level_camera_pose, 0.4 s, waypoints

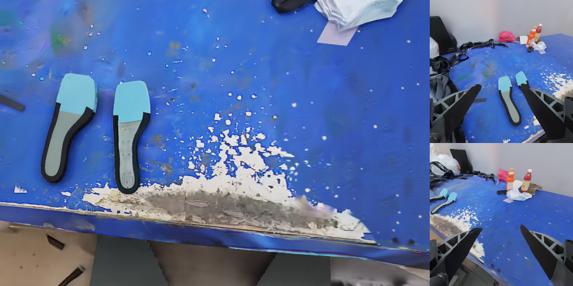R 383 683 143, -31 57 77, 93 -1 38, 82. L -388 669 283, 38 57 73, 89 0 -47, 82. Camera 927, 0 95 31, 100 0 0
R596671286469557577593499538082 L403667321538557573589500453082

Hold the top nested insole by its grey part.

R573664313452546574572473564082
